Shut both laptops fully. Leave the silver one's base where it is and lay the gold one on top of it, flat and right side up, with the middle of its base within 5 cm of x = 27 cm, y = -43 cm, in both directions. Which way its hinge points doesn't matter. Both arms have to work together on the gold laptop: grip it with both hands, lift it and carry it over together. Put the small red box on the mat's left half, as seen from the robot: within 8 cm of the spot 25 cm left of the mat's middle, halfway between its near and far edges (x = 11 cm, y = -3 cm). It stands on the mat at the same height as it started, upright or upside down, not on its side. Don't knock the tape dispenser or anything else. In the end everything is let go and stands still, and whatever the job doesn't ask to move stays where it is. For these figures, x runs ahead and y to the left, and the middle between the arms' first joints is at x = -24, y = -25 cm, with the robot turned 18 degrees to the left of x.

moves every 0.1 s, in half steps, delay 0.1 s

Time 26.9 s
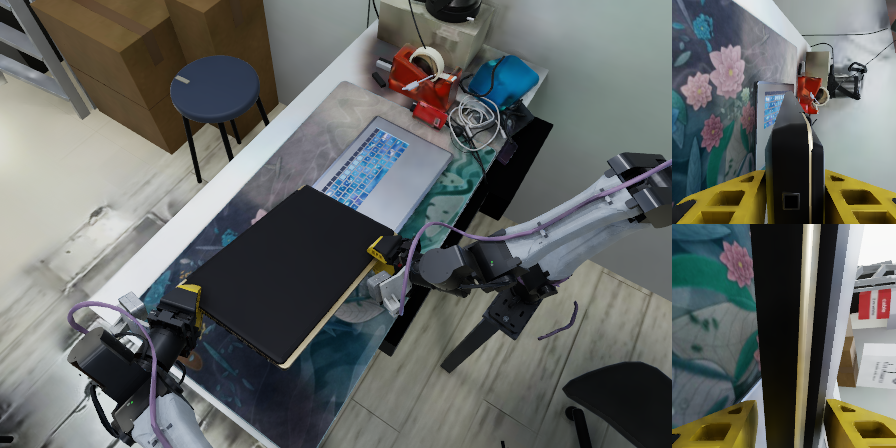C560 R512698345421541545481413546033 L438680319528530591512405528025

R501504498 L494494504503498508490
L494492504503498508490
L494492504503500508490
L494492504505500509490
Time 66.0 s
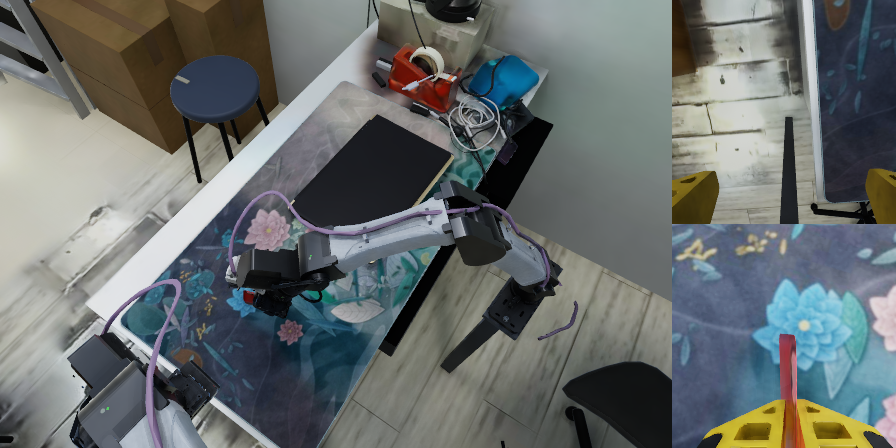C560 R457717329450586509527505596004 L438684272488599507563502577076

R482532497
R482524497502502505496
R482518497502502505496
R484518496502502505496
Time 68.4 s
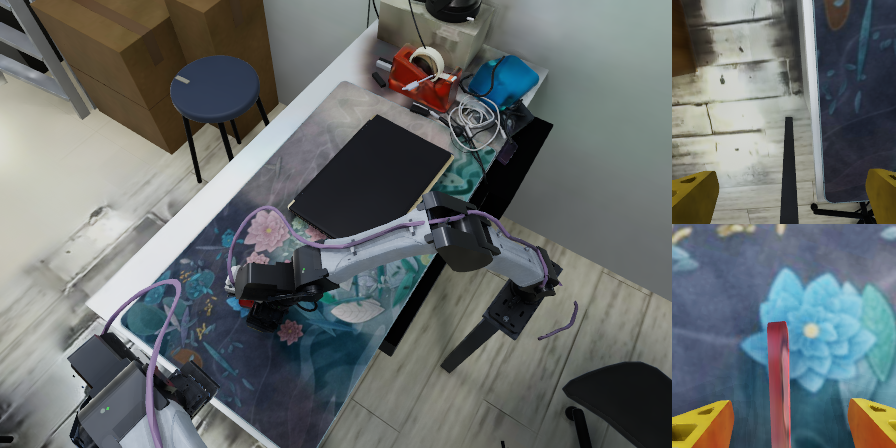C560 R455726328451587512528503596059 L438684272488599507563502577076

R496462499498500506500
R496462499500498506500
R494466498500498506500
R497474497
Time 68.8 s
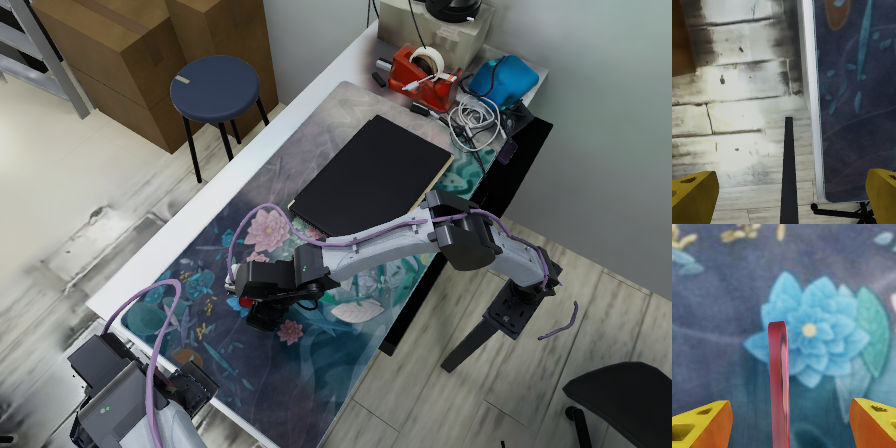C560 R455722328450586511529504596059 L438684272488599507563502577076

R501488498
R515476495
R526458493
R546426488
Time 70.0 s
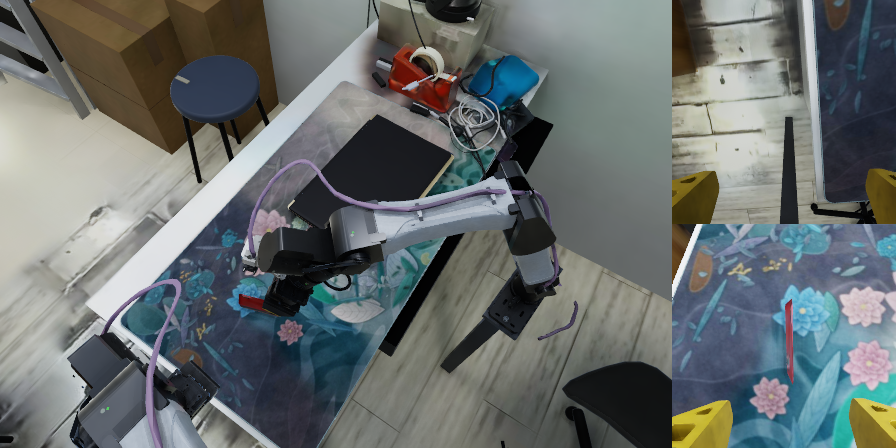C560 R468691325445583510527507596059 L438684272488599507563502577076

R503538499502500490500
R500536500501500492500
R500534500501500492500
R501526498500500494500
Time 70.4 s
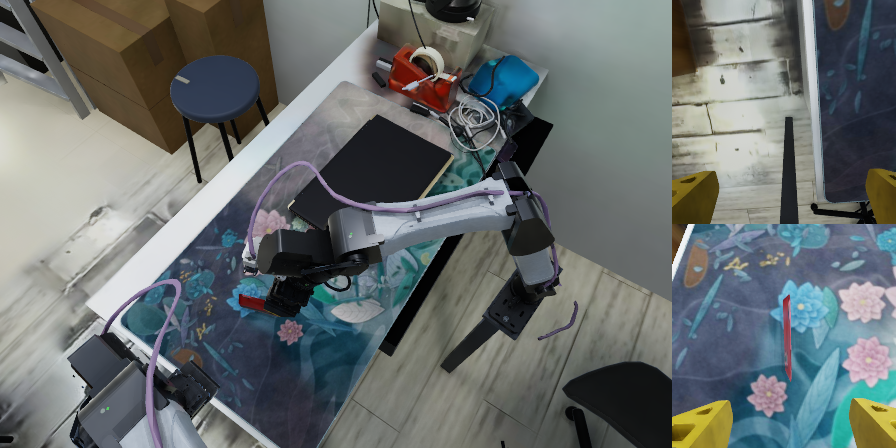C560 R468693325447584510528506596059 L438684272488599507563502577076

R503514499
R503504499
hold
hold
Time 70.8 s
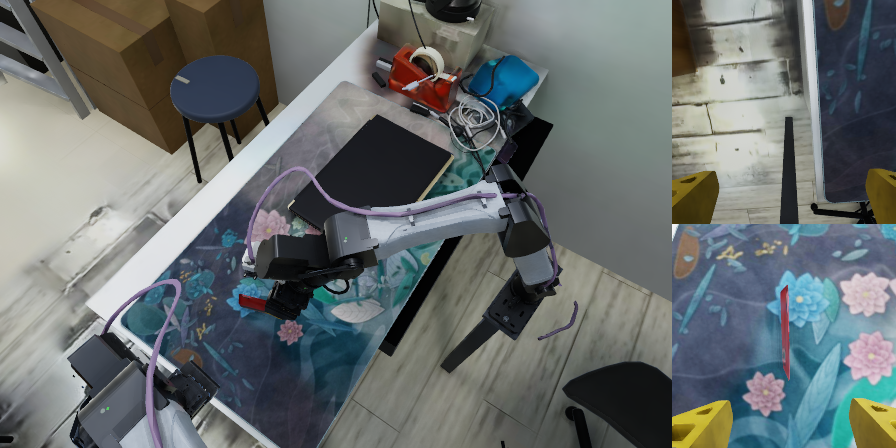C560 R469696325449585511528505596059 L438684272488599507563502577076

R498496499
R498496499
R498496499
hold
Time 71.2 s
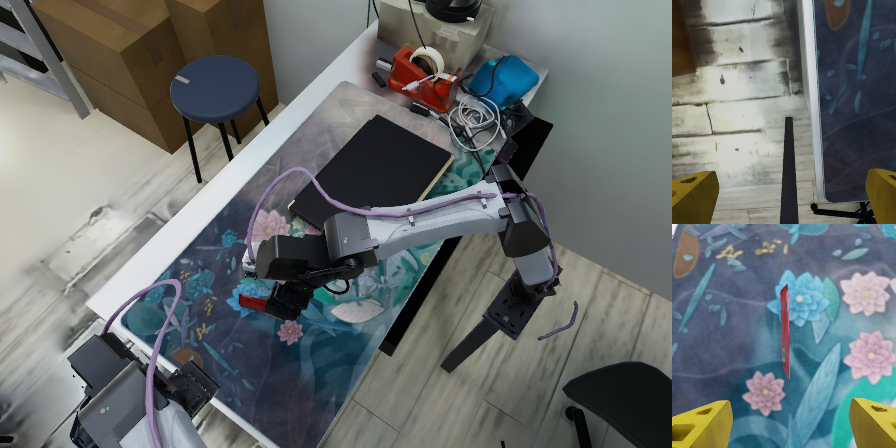C560 R469696325449585511528505596059 L438684272488599507563502577076

hold
hold
hold
hold
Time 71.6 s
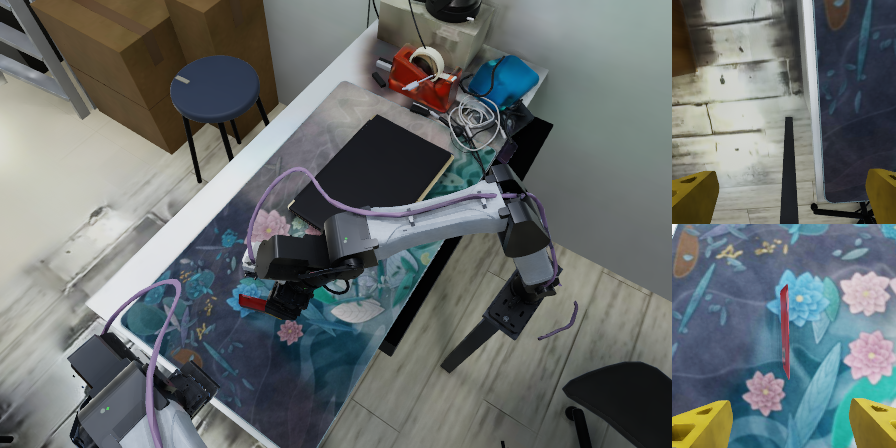C560 R469696325449585511528505596059 L438684272488599507563502577076

hold
hold
hold
R498496499
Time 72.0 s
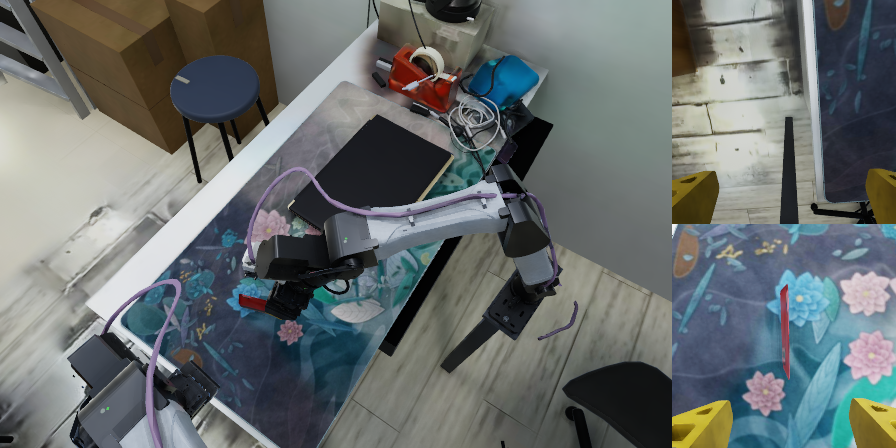C560 R469696325449585511528505596059 L438684272488599507563502577076

done
